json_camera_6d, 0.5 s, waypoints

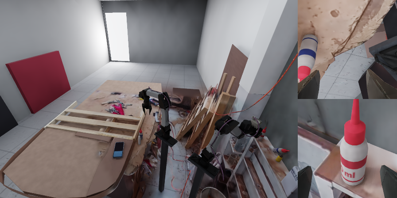R 937 277 1181, 97 -12 23, 26 48 -84, 67. L -18 156 1450, 1 87 49, 99 -7 12, 44. Camera 1064, 0 -86 -50
{"right": {"position": [0.937, 0.277, 1.181], "rotation": [0.013, -0.867, -0.498, 0.260, 0.483, -0.836], "gripper": 0.067}, "left": {"position": [-0.018, 0.156, 1.450], "rotation": [-0.137, -0.484, 0.864, 0.991, -0.073, 0.116], "gripper": 0.044}}

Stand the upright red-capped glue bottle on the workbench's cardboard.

{"right": {"position": [0.992, 0.328, 1.214], "rotation": [0.015, -0.870, -0.493, 0.255, 0.481, -0.839], "gripper": 0.067}, "left": {"position": [-0.018, 0.156, 1.451], "rotation": [-0.138, -0.485, 0.864, 0.990, -0.075, 0.116], "gripper": 0.044}}
